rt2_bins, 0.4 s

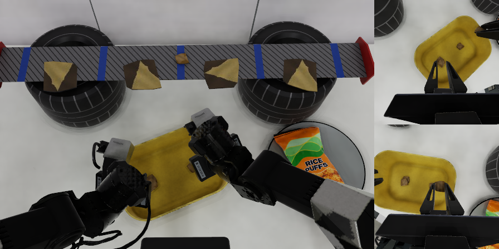R 301 -31 91, 53 33 -78, 54 -84 0, 24. L 241 105 94, 62 -28 -73, -24 -96 16, 23. Camera 5 -2 851, 42 1 -91, 1 -100 0

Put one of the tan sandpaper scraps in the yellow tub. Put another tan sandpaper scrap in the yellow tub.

0 117 140 98 125 132 134 255 146 161 153 65 129 196 193
